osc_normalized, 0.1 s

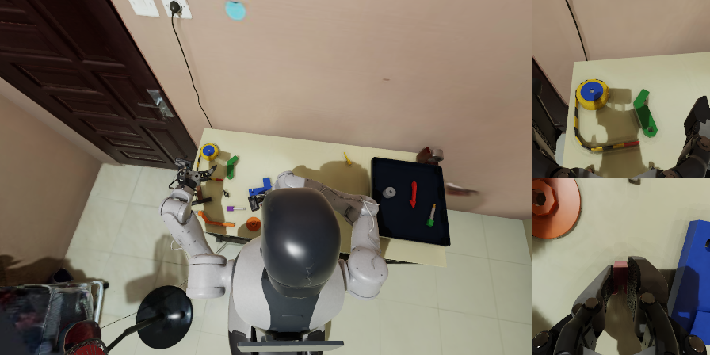R 316 83 28, -16 48 -86, 95 30 -1, 12. L 457 339 256, 93 -27 -24, -28 -96 1, 121. Camera 26 56 1227, 34 1 -94, -1 -100 -1

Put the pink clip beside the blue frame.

[0.000, 0.000, 0.000, 0.000, 0.000, 0.000, 0.59, 0.000, 0.000, 0.000, 0.000, 0.000, 0.000, -1.00]
